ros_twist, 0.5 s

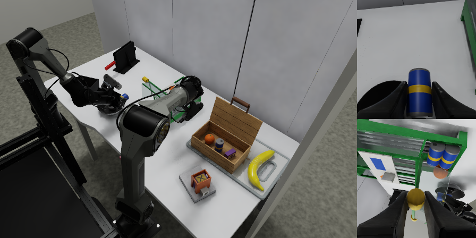R 359 -76 191, 23 60 -76, -96 3 -27, 21. L 274 174 91, 79 14 -60, 8 -99 -12, 32. Camera -122 -603 836, 48 49 -73, 72 -70 0

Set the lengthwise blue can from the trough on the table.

right_twist: {linear: {x: 0.000, y: 0.000, z: 0.000}, angular: {x: 0.00, y: 0.00, z: 0.00}}
right_gripper: {position: 0.018}
left_twist: {linear: {x: 0.133, y: 0.016, z: -0.006}, angular: {x: -0.12, y: -0.07, z: 0.32}}
left_gripper: {position: 0.027}
